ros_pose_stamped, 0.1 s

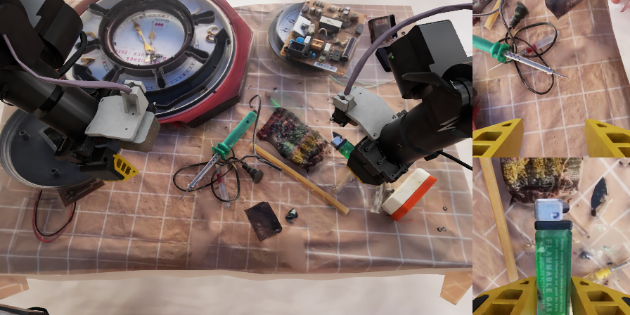R 284 -180 81, 16 16 -97, 71 -71 -1, 22. L 255 162 136, -9 -52 -85, -98 18 0, 44. Camera 54 3 556, 43 4 -90, 5 -100 -2
right_pose: {position: {x: 0.2836, y: -0.1795, z: 0.0815}, orientation: {x: -0.918, y: -0.381, z: -0.104, w: 0.046}}
right_gripper: {position: 0.0217}
left_pose: {position: {x: 0.2553, y: 0.1622, z: 0.1355}, orientation: {x: 0.617, y: -0.738, z: 0.175, w: 0.210}}
left_gripper: {position: 0.0441}

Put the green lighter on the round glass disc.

right_pose: {position: {x: 0.2899, y: -0.1827, z: 0.0879}, orientation: {x: -0.922, y: -0.369, z: -0.108, w: 0.044}}
right_gripper: {position: 0.0166}
left_pose: {position: {x: 0.2555, y: 0.1621, z: 0.1356}, orientation: {x: 0.617, y: -0.738, z: 0.176, w: 0.209}}
left_gripper: {position: 0.0435}
